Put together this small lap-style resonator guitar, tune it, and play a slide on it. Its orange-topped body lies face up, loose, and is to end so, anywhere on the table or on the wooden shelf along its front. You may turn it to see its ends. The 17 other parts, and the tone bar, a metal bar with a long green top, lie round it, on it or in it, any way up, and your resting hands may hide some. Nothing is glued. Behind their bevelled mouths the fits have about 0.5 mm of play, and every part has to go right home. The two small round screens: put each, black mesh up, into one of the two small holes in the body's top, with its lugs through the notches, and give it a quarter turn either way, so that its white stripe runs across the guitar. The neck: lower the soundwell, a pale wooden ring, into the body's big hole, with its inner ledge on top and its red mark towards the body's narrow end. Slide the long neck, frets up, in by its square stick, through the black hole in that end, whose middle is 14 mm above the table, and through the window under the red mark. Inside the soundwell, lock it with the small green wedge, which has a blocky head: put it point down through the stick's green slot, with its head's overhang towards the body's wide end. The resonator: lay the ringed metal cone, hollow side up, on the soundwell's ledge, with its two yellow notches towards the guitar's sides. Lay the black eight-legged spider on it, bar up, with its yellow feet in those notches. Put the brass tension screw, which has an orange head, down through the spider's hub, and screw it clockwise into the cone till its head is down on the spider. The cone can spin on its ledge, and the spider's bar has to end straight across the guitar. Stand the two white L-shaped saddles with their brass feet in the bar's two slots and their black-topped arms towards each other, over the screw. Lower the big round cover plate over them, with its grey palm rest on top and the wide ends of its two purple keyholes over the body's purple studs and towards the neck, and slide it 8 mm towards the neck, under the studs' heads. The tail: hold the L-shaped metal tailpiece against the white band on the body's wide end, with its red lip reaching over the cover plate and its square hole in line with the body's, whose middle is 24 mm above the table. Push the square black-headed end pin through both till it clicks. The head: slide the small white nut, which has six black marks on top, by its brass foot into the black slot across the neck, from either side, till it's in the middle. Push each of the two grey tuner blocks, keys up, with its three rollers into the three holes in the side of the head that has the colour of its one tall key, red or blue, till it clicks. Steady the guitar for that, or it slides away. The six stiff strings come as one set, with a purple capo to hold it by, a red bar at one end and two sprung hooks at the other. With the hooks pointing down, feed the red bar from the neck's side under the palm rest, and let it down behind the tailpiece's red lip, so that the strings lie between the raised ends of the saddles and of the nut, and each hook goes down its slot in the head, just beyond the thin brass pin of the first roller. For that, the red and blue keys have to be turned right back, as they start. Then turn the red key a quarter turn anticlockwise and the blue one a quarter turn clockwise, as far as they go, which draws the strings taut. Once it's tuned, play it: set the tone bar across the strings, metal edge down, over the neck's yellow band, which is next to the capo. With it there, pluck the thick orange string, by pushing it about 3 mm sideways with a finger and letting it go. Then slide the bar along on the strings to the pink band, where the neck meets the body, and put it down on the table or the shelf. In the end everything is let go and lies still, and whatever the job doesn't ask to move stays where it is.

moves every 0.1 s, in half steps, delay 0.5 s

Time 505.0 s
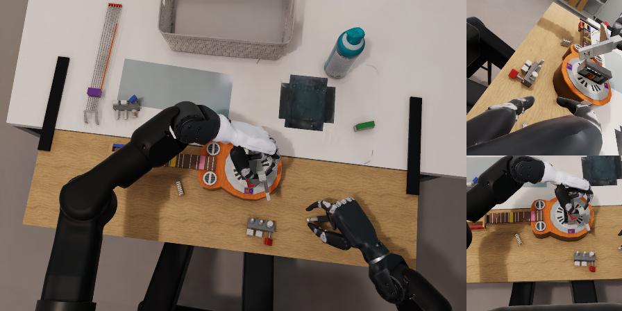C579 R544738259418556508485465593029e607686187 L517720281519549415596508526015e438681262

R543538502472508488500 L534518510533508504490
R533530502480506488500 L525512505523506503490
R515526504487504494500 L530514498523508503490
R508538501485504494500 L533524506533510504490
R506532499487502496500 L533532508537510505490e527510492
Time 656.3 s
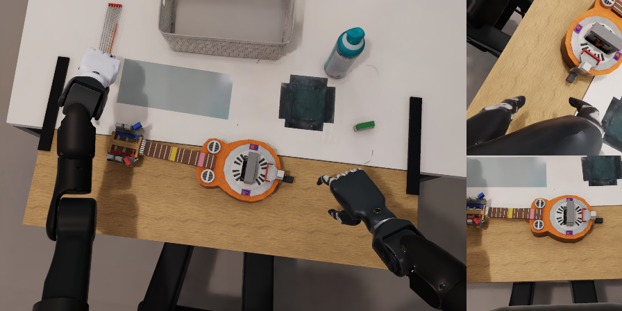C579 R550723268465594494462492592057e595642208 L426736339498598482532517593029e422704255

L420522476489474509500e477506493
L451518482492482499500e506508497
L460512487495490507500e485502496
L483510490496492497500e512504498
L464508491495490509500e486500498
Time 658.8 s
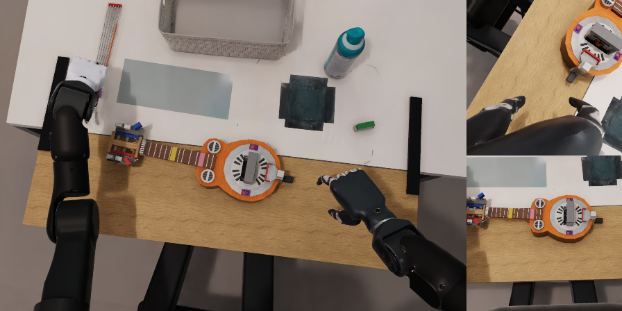C579 R550723268465594494462492592057e595642208 L417740335499597476522524595029e422706254

hold
L496502499
hold
hold
hold
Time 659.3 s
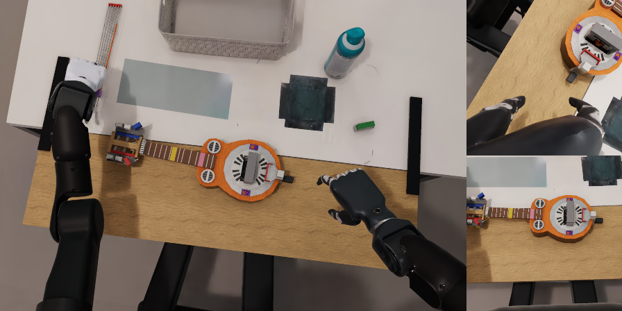C579 R550723268465594494462492592057e595642208 L417740335499597476521524595029e424706254

hold
hold
L499504504506500511500
L497510508511498523500
L503516508514500528500
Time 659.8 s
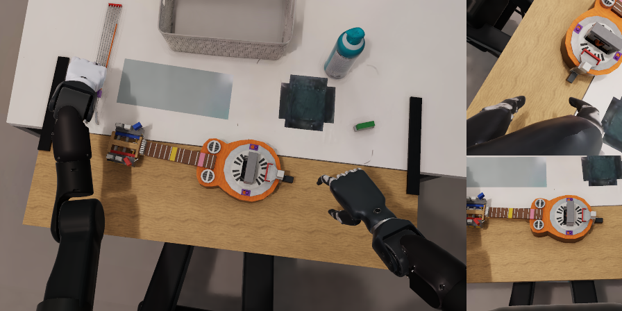C579 R550723268465594494462492592057e595642208 L417740335499597476521524595029e424706254

L505520505512500531500
L503520504512500531500e498526484
L501520506514500528500e494524487
L497518506514500530500
L493518505512498531500
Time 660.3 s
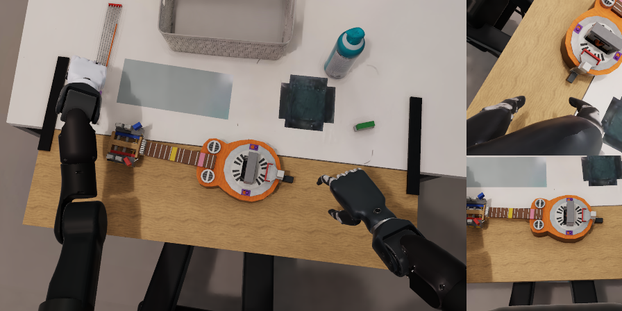C579 R550723268465594494462492592057e595642208 L416741336489598481519521596029e425709253

L500514500507500519500
L504516501506502517500
L497514506511500525500
L498514502506498517500
L504514497
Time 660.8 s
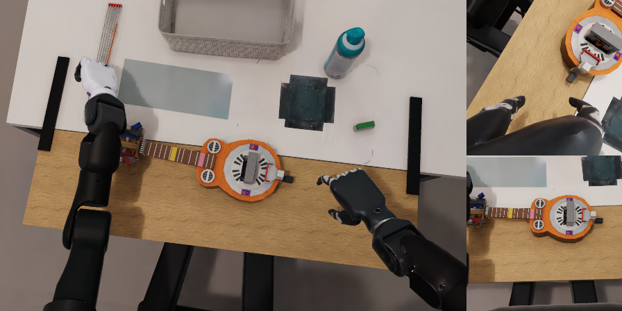C579 R550723268465594494462492592057e595642208 L416744339464593494514512598029e427714250

hold
hold
hold
hold
hold
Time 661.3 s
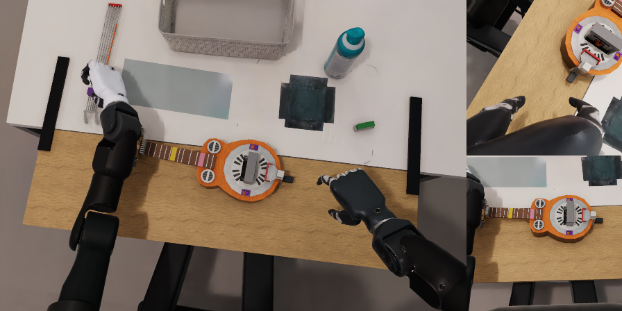C579 R550723268465594494462492592057e595642208 L416747339450586499512508599029e429716249

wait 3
L494510499
L487516496
L485520494
L485520494
L489516495
L492514497
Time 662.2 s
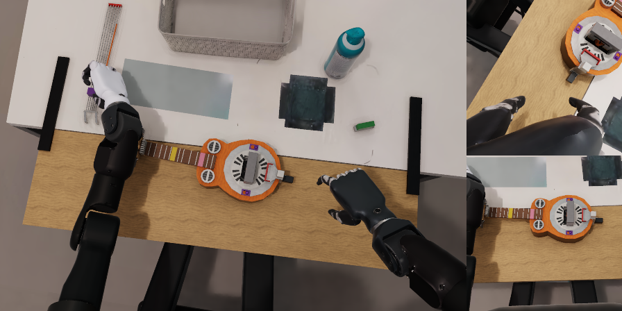C579 R550723268465594494462492592057e595642208 L416747339450586499512508599029e429716249

L492516497
L492516497
L492514497
L492512497
L494508497
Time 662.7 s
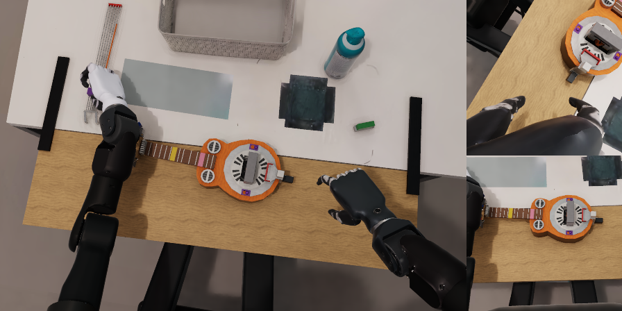C579 R550723268465594494462492592057e595642208 L414750339449586500512508599029e429717248

L496508497
L497508496
L497508496
L497508496
L497506496
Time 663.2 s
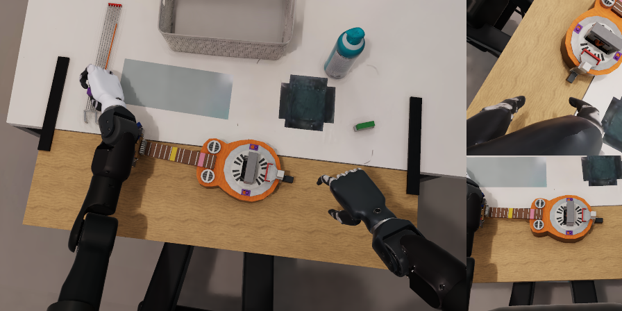C579 R550723268465594494462492592057e595642208 L413752339449586500513507599029e428717248

L497506496
L497506496
L497506496
L498504498
L500504498
L500504498
hold
L500504498
hold
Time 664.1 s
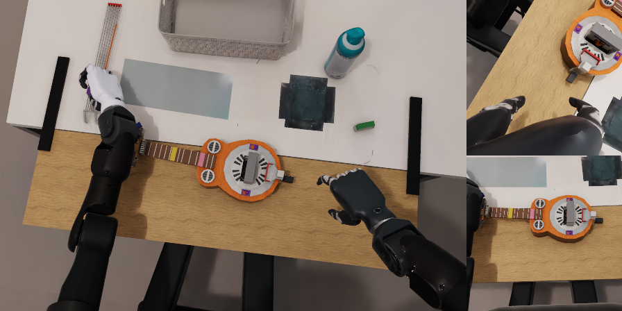C579 R550723268465594494462492592057e595642208 L412752339449586500513507599029e428717248

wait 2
L500502498498498500469
L500502498498498500469
L502500500500500500487
L502500500500500500487
L500500500500500500487
L500492500
L500484500
L502466502
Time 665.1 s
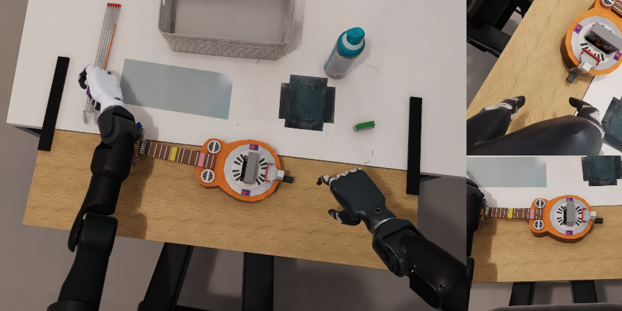C579 R550723268465594494462492592057e595642208 L412752339449586500512507599017e428717248

L503450504
L503438508
L504432512506502499490
L504444514508502501490
L504456516510502501490
L506470513508502501490
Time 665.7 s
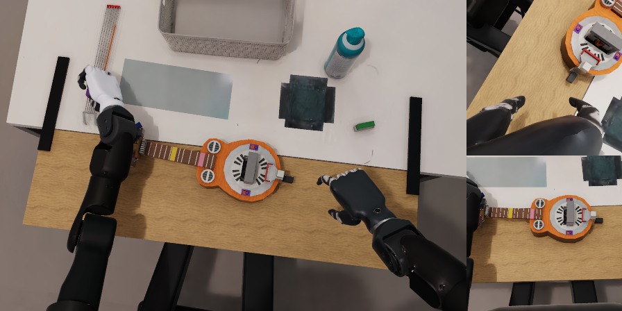C579 R550723268465594494462492592057e595642208 L412751338449586497511510599017e427718248

L504474514508502501490
L504474514508502501490
L504474512506502501490
L503478510
L503484508
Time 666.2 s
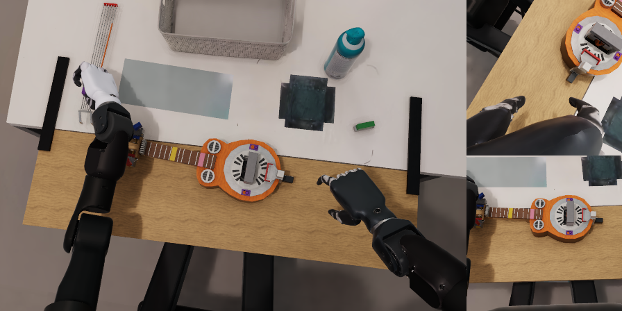C579 R550723268465594494462492592057e595642208 L412745337450586495511512599017e426717248

L503492504
hold
hold
hold
hold
L500476498504508503490
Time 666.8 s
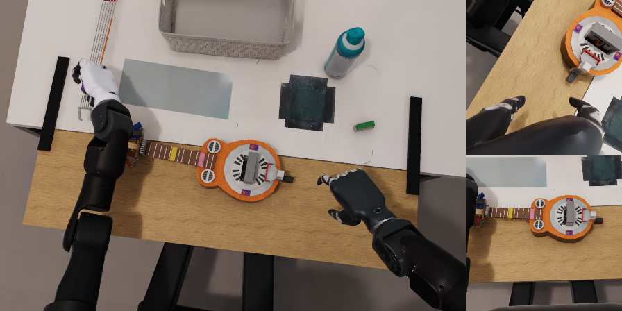C579 R550723268465594494462492592057e595642208 L412743338450586497511510599017e425717248

L502452498509514505490
L501446494515524508490
L501456490515530510490
L500464484513534510490
L498468482511534511490e419510468
L498464482511534511490e410498472
L495460480512536515490
L501464474510536515490
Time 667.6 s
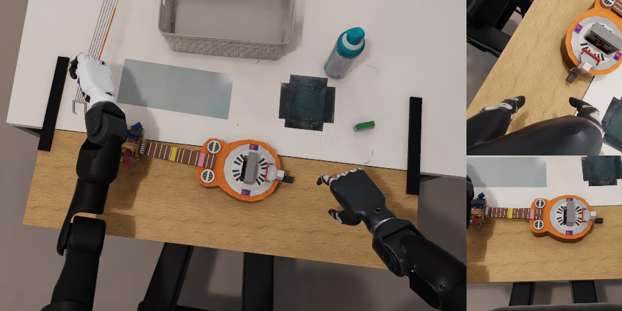C579 R550723268465594494462492592057e595642208 L413732339447584511523502597017e420719246

L508470469508536513490
L515480462505536509490e415476469
L515488458503538510490e411466467
L510492456504538514490
L510496456502536512490
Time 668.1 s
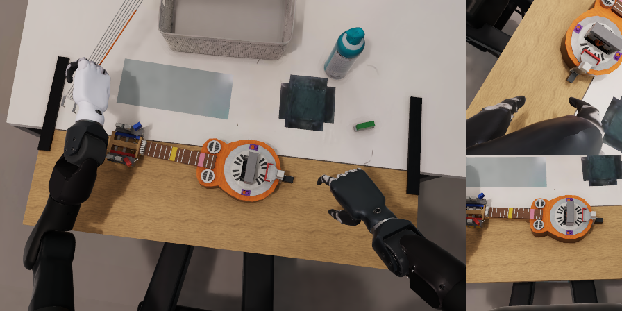C579 R550723268465594494462492592057e595642208 L415722335447577536552495585017e403720239

L516504454497536508490e431460469
L518506453497538506490e432450473
L512502456497538508490
L513500458495536507490
L516506455491536505490
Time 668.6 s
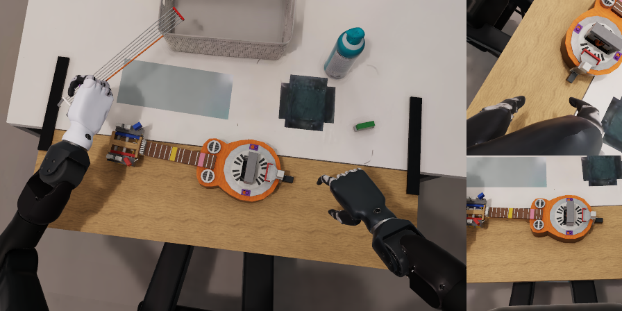C579 R550723268465594494462492592057e595642208 L420717326456570557577497563017e386715232

L518508455488536504490e460440489
L517514457486534504490e463436495
L513514462486534504490
L512522470486534500490
L511534474484532498490
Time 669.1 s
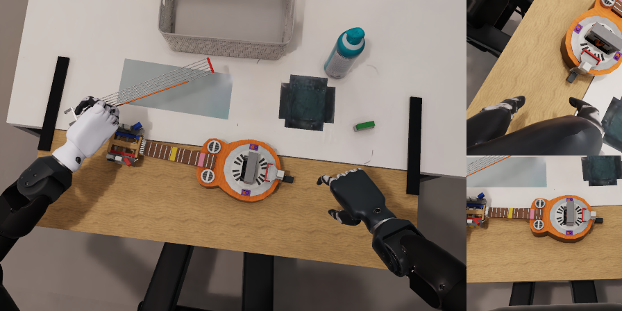C579 R550723268465594494462492592057e595642208 L427717315474570567594503534017e373706227

L506542483482528498490e500466518
L503540492484524498490e503464524
L498528500488518500490
L497508506494508499490
L504508503496504499490
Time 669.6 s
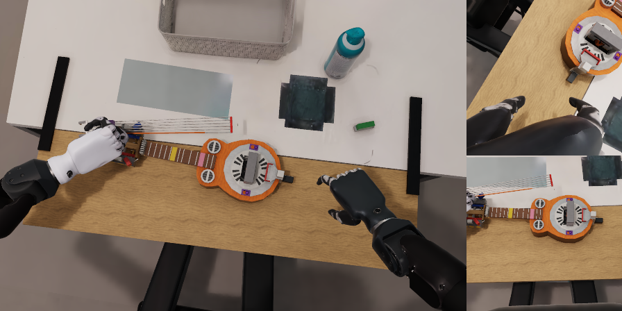C579 R550723268465594494462492592057e595642208 L433721304496577563600505501017e368696226

L510512499496504497490e506482515
L512516496494504497490e506476517
L508514499496504501490
L504508503498504500490
L508508503497504496490
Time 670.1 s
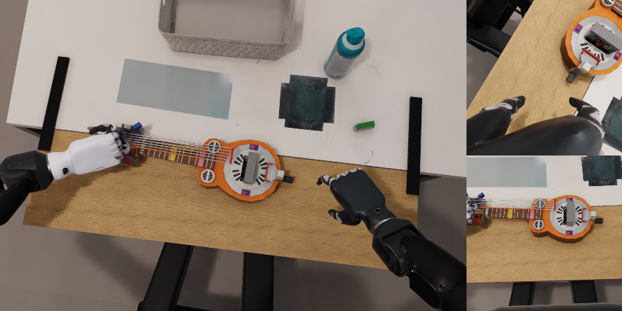C579 R550723268465594494462492592057e595642208 L433729302506584554599504484017e368691229

L508510501e508482515
L506508499e506480511
hold
L499494504
L499494504
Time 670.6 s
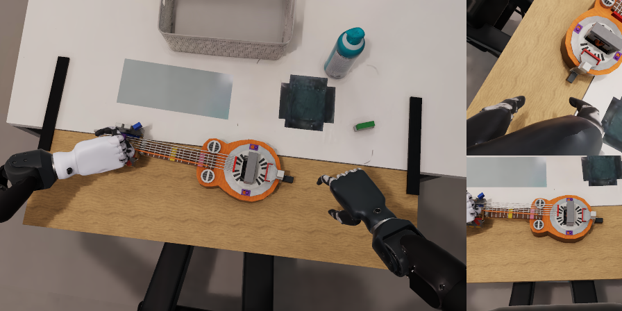C579 R550723268465594494462492592057e595642208 L436732301509586551598502479017e370689232

hold
hold
hold
hold
L502506500
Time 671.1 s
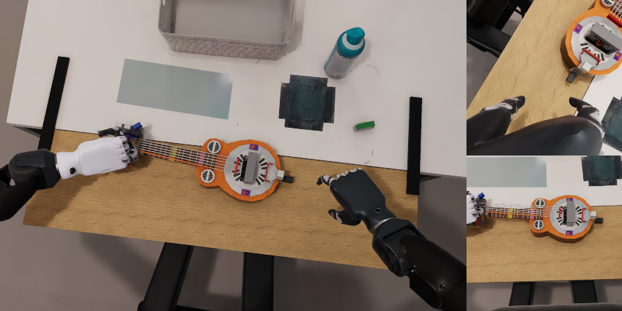C579 R550723268465594494462492592057e595642208 L437734300510586550598502478017e371687233

L504512499502498502490
L506516497
L505516495e503492506
L509514495e503488508
L508512497
L508504499
L506502499
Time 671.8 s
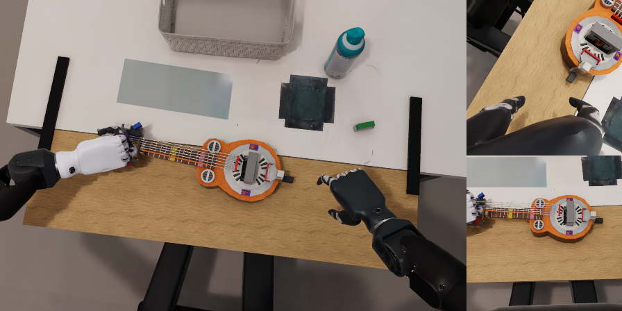C579 R550723268465594494462492592057e595642208 L437733301510585551598501480017e371687233

L504502497
L504502497
L504502497
hold
hold
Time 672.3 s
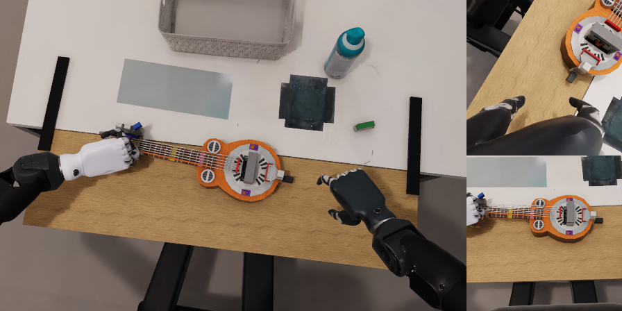C579 R550723268465594494462492592057e595642208 L437736300509585551598502480017e371686234

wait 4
L506502499502498500490
L512502496
L513502494
L511500494
L512500498
L510498499
L506498499
hold
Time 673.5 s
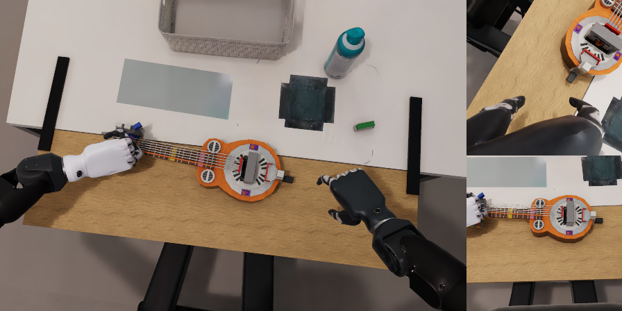C579 R550723268465594494462492592057e595642208 L439736300508585552598502480017e371686234

hold
hold
L504498501
L508500501
L512500500
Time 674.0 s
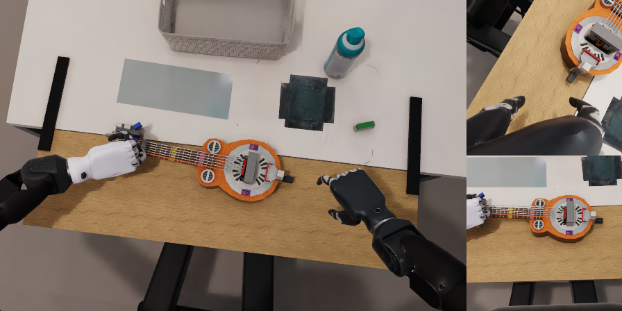C579 R550723268465594494462492592057e595642208 L441737299509585552598502480017e372687235

L514500498
L510500499
L506498499
hold
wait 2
L506498499
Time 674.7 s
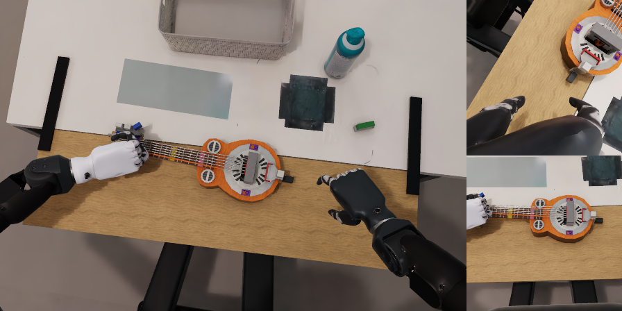C579 R550723268465594494462492592057e595642208 L443737299508585552598502480017e372688235

L510496499
L516496498502500498490
L518498498
L514500496
L514500496e505492507
L514500496e505490509
L512498498
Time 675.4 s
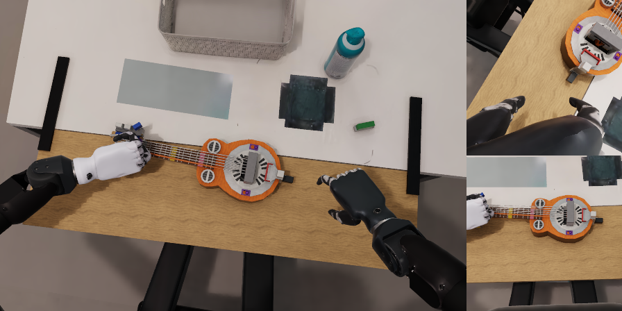C579 R550723268465594494462492592057e595642208 L444737299508585552598502481017e373688236

L514498498
L514502496
L514502496
L508502497
hold
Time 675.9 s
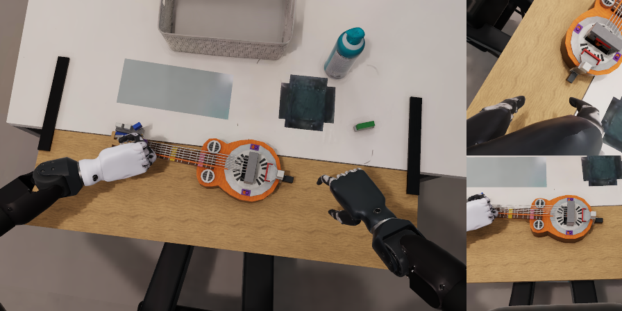C579 R550723268465594494462492592057e595642208 L447737298509585553598501481017e374687237

hold
hold
L500502500
L500504500
L508504497
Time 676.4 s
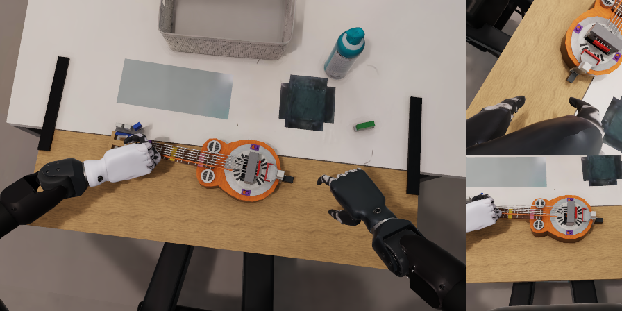C579 R550723268465594494462492592057e595642208 L449737298509585553598501481017e375688238

L514504496
L521502493
L523502493
L521500493
L518500496
L516500496
L516500496
L516498496
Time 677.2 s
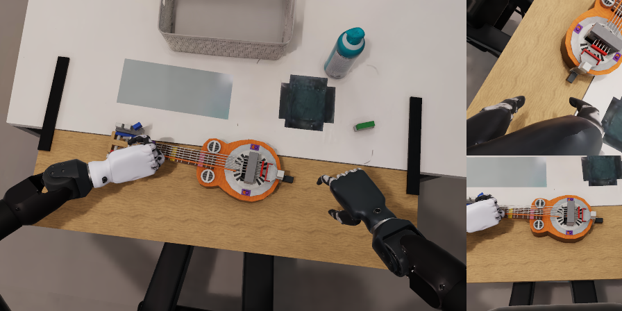C579 R550723268465594494462492592057e595642208 L452738297509585553598502481017e376688238

L512498498
L506498499
hold
hold
hold
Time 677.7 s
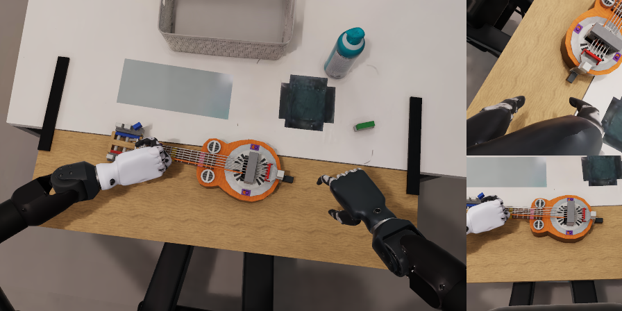C579 R550723268465594494462492592057e595642208 L456738296509585553598502481017e377689239

L500500502
L498502502500500502490
hold
L498502500501500504490
L498504500
L500504500501500506490
L500504500
hold
L498504498
L498504498
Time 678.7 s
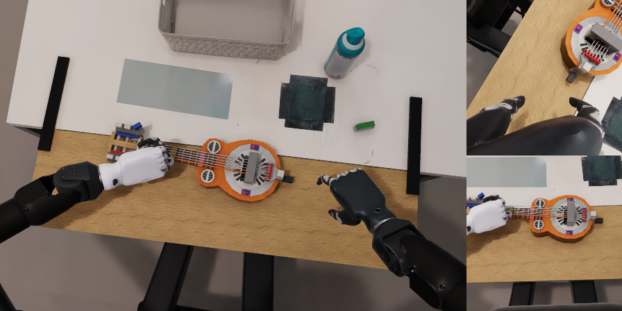C579 R550723268465594494462492592057e595642208 L457738296508585553598502481017e378689240

L498504498
L498504500
L496502501
hold
L498504498
L496506499500500498490
L494506499
L494506499499502496490
L496508501
L496508501499500496490
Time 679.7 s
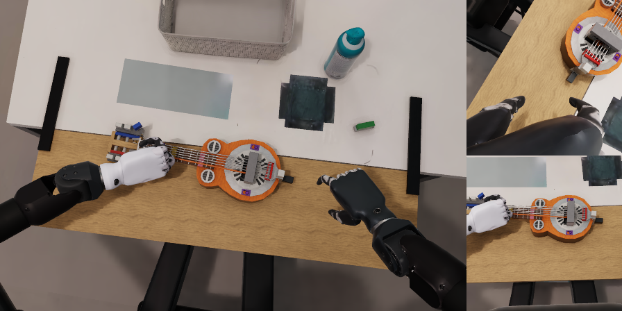C579 R550723268465594494462492592057e595642208 L457737297507584553598504481017e378689240

L498506500
L496504501
hold
hold
L498502502
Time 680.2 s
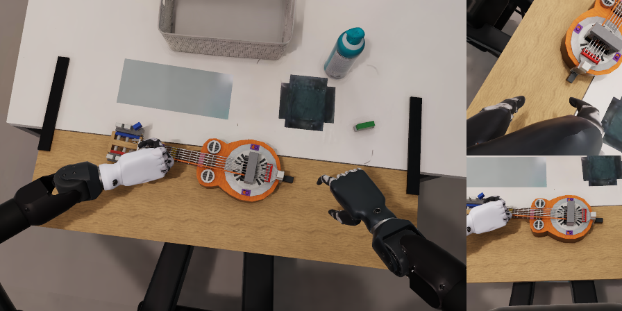C579 R550723268465594494462492592057e595642208 L457739296509584553598503480017e378690240

L496504503499498496490
L496506503
L498506502497500496490
hold
hold
hold
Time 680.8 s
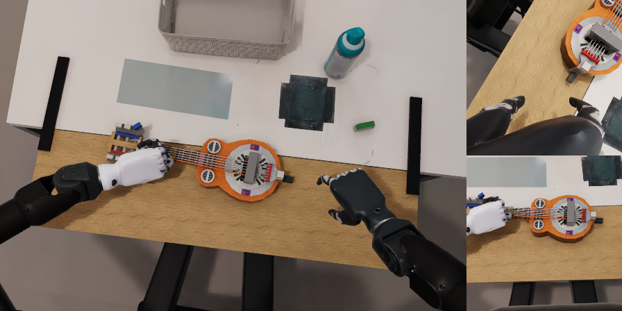C579 R550723268465594494462492592057e595642208 L456739296510584553598501480017e378690239

hold
L500500500500500498518
L500500500500500498518
L500500500500500500514
hold
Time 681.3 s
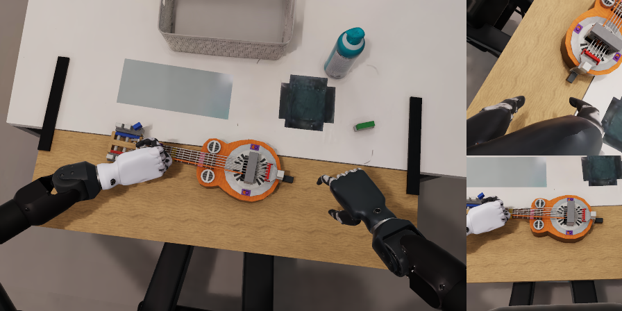C579 R550723268465594494462492592057e595642208 L456740297511584553598500480017e378691239

hold
hold
hold
L500492498
L499484496
L499472490
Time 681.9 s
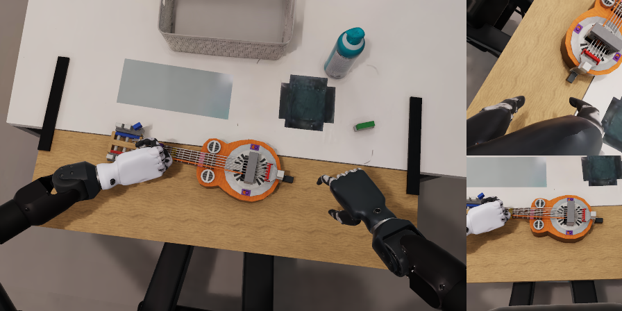C579 R550723268465594494462492592057e595642208 L455741297511584553598500480026e377691239

L494464489
L494456489
L496456488
L497470492
L498486498
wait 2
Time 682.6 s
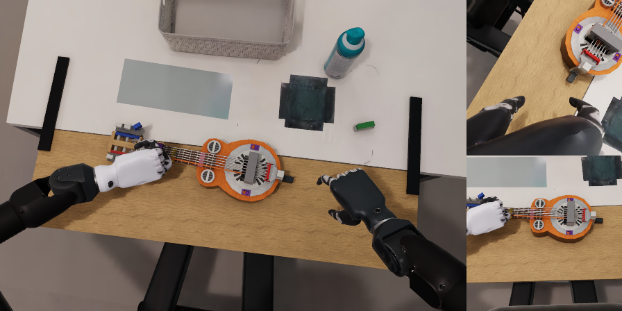C579 R550723268465594494462492592058e595642208 L456736295511585552598499480026e376689238

hold
L487502496498484498494
L475504491496468497494
L470506484495464493500
L471508482493464493500
L471510482493462493500
L473508481493464493500
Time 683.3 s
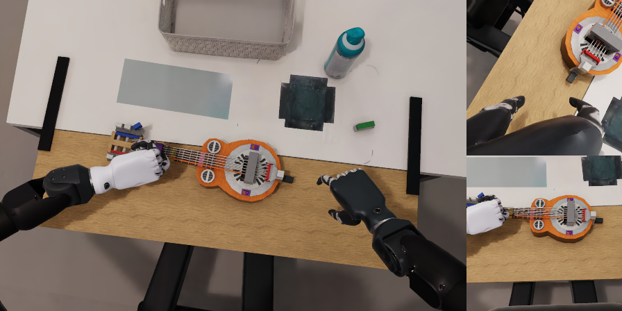C579 R550723268465594494462492592058e595642208 L455731294510585552598499482026e374686237

L473508481493464493500
L474508483493464495500e496554468
L478508485495466495500e500564468
L484512484495470491500
L488514483495476493500
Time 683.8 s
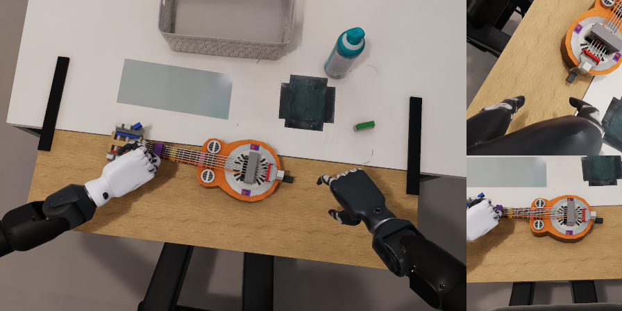C579 R550723268465594494462492592058e595642208 L448732292497586550599495514025e370690232

L491510491497484496500
L496510497499490496500e507546479
L494512501499490496500e511554472
L492518499497490496500
L492518497498492498500
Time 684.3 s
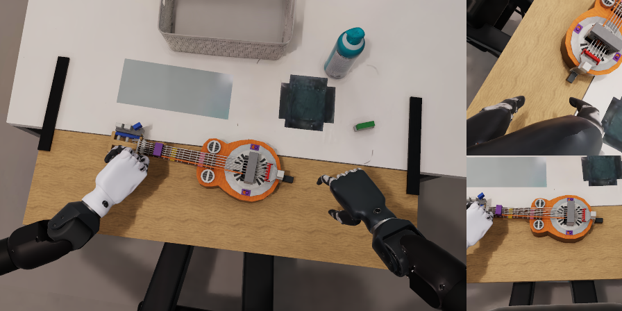C579 R550723268465594494462492592058e595642208 L441734289486589544590493543025e369699226

L496510499e506526487
Le507522489
hold
hold
hold
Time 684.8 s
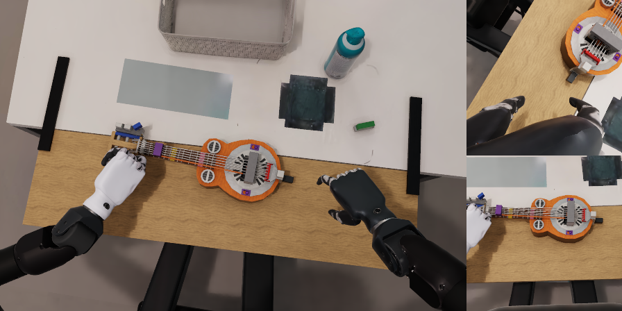C579 R550723268465594494462492592058e595642208 L440735289485590541586491551025e371706223

hold
L499506504496500501500
L499512508
L501508508496502501500
L503508506e509524491
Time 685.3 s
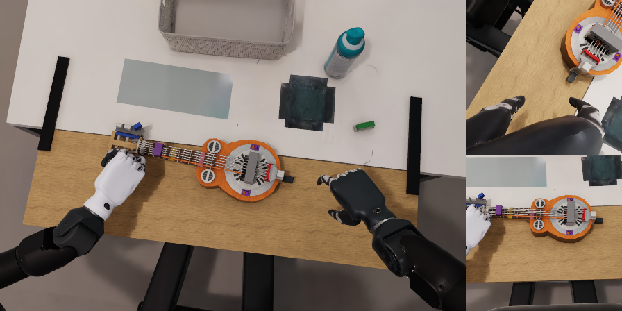C579 R550723268465594494462492592058e595642208 L439736289485590541585491552025e372709221

L501508506e510530485
L501514504
L498514502
L500508502
hold
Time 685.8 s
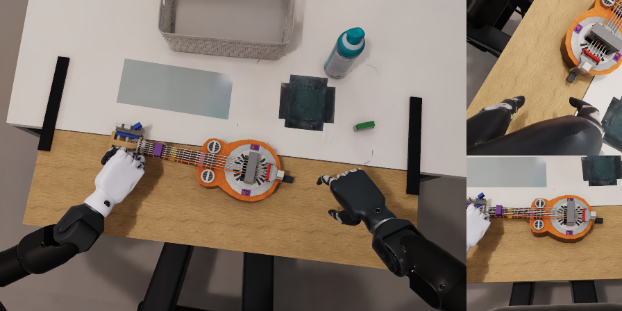C579 R550723268465594494462492592058e595642208 L439738290483591539585493552025e372710221

hold
hold
hold
hold
L500500500500500500477
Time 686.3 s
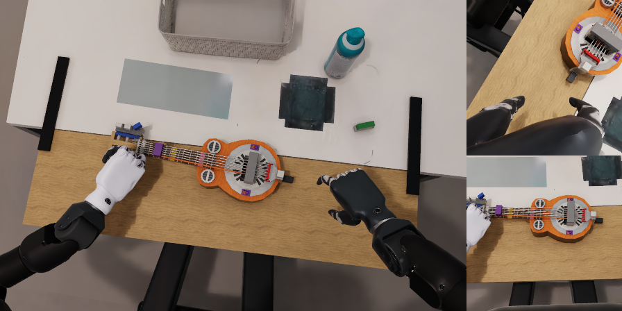C579 R550723268465594494462492592058e595642208 L438740291484591538585493552025e373713220

L500500500500500500477
hold
hold
hold
L500500500500486500496
L500500500500470500496
